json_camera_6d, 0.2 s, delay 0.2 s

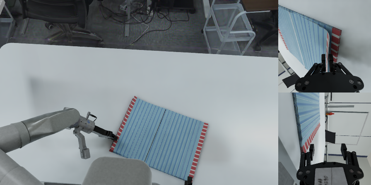R 206 380 1059, 20 -81 55, 2 -55 -83, 59. L -117 215 1183, 70 44 56, -67 11 74, 7. Camera 1176, 1 -48 -88
{"right": {"position": [0.206, 0.380, 1.059], "rotation": [-0.980, -0.178, 0.091, 0.023, -0.553, -0.833], "gripper": 0.059}, "left": {"position": [-0.117, 0.215, 1.183], "rotation": [-0.264, 0.891, -0.370, -0.665, 0.110, 0.739], "gripper": 0.007}}

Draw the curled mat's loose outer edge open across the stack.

{"right": {"position": [0.223, 0.355, 1.074], "rotation": [-0.999, 0.046, -0.028, -0.011, -0.681, -0.733], "gripper": 0.039}, "left": {"position": [-0.117, 0.215, 1.183], "rotation": [-0.263, 0.891, -0.369, -0.666, 0.109, 0.738], "gripper": 0.016}}
